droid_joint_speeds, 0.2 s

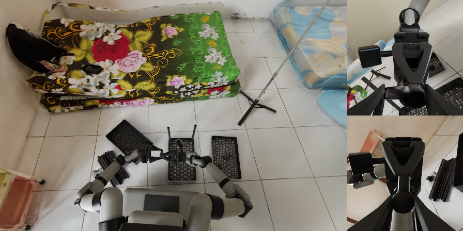R joints -18 52 -44 -107 75 26 -51, 365 9 287, 0 100 0, 57 0 -82, 26. L joints -6 46 -32 -96 13 -53 -49, 374 25 294, 1 -100 0, -82 -1 -57, 48. Camera 43 -50 1379, 49 1 -87, 6 -100 2

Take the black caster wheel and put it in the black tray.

[0.00, -0.03, -0.01, 0.04, -0.01, 0.02, -0.04, 1.00, 0.00, -0.01, 0.00, 0.01, 0.00, -0.01, 0.00, 0.94]
